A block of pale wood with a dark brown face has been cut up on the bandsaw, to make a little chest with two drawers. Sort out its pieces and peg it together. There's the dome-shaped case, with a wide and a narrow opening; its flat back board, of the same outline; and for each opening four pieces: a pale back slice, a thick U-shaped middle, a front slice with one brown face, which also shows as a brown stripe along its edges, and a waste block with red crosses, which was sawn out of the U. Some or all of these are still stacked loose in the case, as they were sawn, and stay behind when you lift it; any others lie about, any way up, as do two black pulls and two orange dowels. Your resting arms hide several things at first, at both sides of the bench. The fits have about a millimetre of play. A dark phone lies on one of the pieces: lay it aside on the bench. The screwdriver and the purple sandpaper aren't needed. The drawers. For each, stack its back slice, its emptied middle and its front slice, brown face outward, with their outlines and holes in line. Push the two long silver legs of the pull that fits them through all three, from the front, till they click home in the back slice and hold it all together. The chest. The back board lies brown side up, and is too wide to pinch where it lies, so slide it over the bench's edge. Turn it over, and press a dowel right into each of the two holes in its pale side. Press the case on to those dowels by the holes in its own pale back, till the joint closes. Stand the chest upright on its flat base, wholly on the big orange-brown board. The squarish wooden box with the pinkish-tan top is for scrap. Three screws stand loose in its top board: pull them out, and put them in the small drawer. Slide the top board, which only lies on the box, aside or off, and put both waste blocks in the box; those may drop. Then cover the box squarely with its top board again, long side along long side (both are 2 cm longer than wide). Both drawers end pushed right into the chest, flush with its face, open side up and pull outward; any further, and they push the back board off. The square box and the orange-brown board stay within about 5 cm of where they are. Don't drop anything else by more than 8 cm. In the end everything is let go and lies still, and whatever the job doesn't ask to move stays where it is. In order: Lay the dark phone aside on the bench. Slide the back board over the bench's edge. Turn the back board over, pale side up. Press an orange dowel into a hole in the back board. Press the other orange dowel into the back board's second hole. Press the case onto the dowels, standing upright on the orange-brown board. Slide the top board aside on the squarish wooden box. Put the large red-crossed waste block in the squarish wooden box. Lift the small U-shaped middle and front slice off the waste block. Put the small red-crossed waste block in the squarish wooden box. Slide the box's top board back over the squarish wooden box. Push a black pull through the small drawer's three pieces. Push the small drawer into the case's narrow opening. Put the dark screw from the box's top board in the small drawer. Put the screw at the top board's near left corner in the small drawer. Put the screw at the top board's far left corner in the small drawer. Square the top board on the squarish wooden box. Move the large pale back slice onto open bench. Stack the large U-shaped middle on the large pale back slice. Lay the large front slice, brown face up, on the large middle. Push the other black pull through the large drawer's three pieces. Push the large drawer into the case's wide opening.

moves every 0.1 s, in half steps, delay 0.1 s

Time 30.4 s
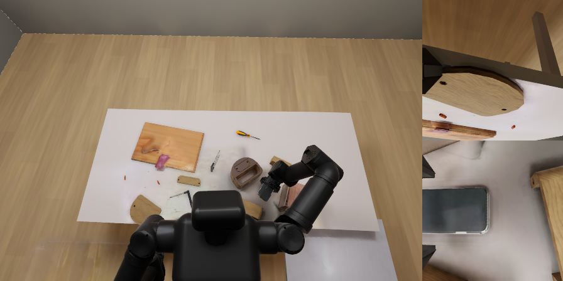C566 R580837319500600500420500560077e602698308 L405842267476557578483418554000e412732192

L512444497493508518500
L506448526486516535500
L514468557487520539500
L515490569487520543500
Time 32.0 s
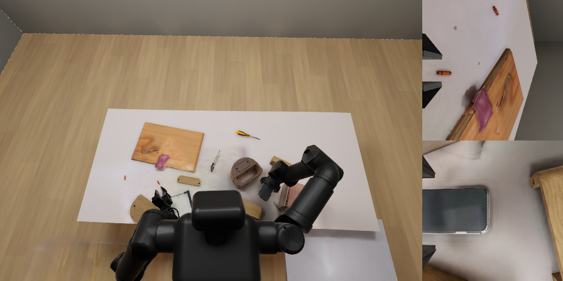C566 R580837319500600500420500560077e602698308 L412833316455544578584492553028e411755218

L503528512495506512500
L504510504
L504504500
L504502500
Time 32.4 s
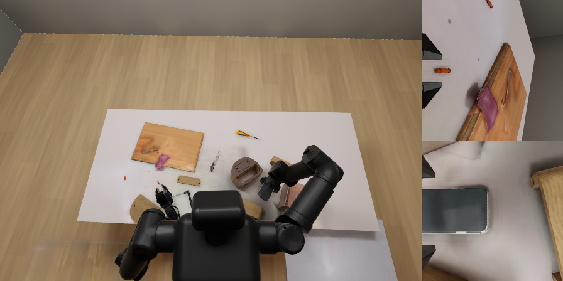C566 R580837319500600500420500560077e602698308 L412837319454543578586500551028e413758221

hold
L504502498
L504502498
L504502498
L504502498
L504502498
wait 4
L493508513
L486514525
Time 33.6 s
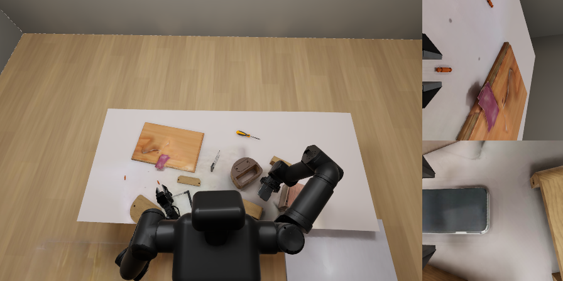C566 R580837319500600500420500560077e602698308 L412837319454543578586500550028e413758222

L488508523
L487506519
L487510519
L485508519
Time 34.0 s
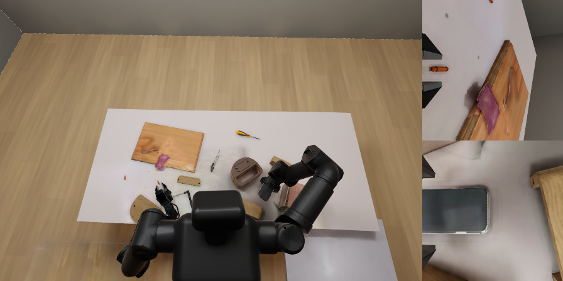C566 R580837319500600500420500560077e602698308 L410840323455543578587500550028e414760225

L489506517
L491506513
L491506515
L489506515
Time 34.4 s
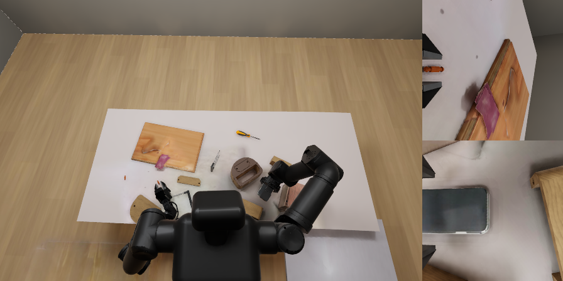C566 R580837319500600500420500560077e602698308 L409841326455543578587500550028e415761227

L489504515
L493502509
L496500504500498500473
L498500502500498500473
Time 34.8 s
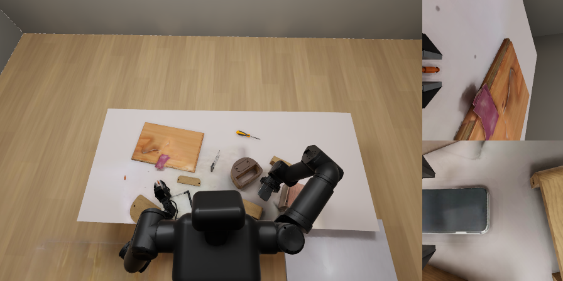C566 R580837319500600500420500560077e602698308 L407842327454543578586500550028e415761229

L498500502500500500484
L496500502500500500494
L496500502500500500494
L496500502500500500494
L496500502
L496500502
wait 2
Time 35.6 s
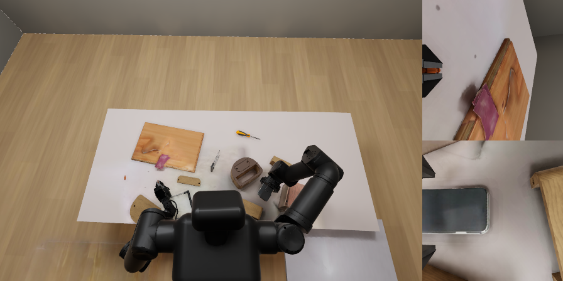C566 R580837319500600500420500560077e602698308 L407842328454543578586500551007e414761228

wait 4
L500474500
L500450500
L501442486484504493494
L502448470465508486494
L501458458459512485494
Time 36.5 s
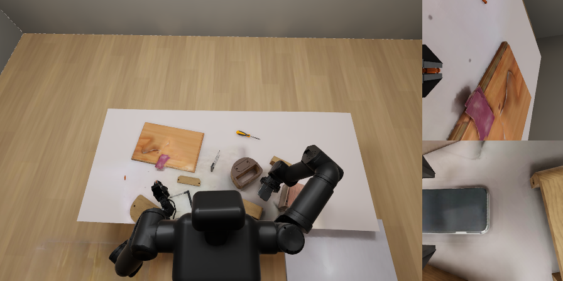C566 R580837319500600500420500560077e602698308 L406836327455549575586502551007e407756225

L502478446455514483494
L498492436451514483494
L496492438453512483494e435428514
L496494438453512483494e445434522
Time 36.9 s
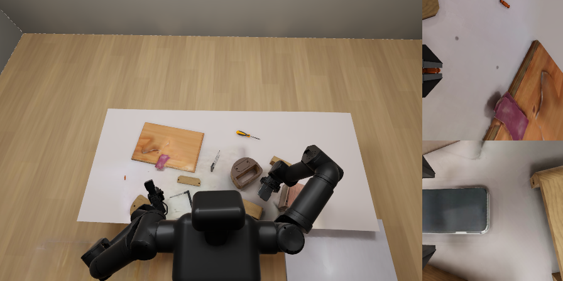C566 R580837319500600500420500560077e602698308 L406832314470580552591507541007e386738226

L494496438453512483494
L490496441453512485494
L490498439453512485494
L490498439451512485494
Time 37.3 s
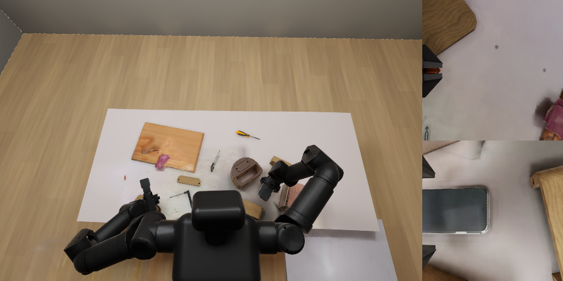C566 R580837319500600500420500560077e602698308 L405832300486597521595508530007e376726234

L486500439451512485494
L486500445453512485494
L488502443453512485494
L488502445453510485494
